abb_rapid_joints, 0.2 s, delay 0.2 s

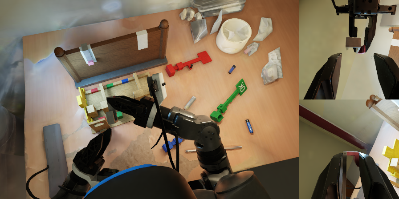R joints -17 -5 -7 -36 94 51 -25, 281 -9 209, 70 71 -2, 36 -38 -85, 18. L joints -3 20 5 -8 82 -58 41, 223 40 178, 45 -75 49, 32 -38 -87, 41. Camera 90 -14 687, 32 -14 -94, -40 -92 0
T_ROB_R: MoveAbsJ [-16.8,-4.7,-6.9,-35.7,94.1,50.8,-25.2], vmax, fine, tool0;
T_ROB_R: g_MoveTo 17.7;
T_ROB_L: MoveAbsJ [-2.9,19.5,4.9,-8.2,82.0,-57.9,40.7], vmax, fine, tool0;
T_ROB_L: g_MoveTo 40.7;

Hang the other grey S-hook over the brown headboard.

T_ROB_R: g_MoveTo 0.0;
T_ROB_L: MoveAbsJ [-7.0,17.0,3.4,-10.3,78.8,-55.9,33.0], vmax, fine, tool0;
T_ROB_L: g_MoveTo 41.0;
